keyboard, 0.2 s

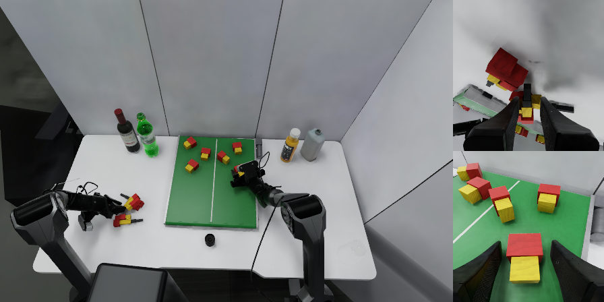R 84 976 579, -38 49 78, 91 2 42, 59. L -381 994 418, 61 76 22, -63 30 72, 27. Camera 1027, 2 82 57, 100 -3 0

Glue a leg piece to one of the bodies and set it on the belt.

R> x5 L> d1 s1 x1
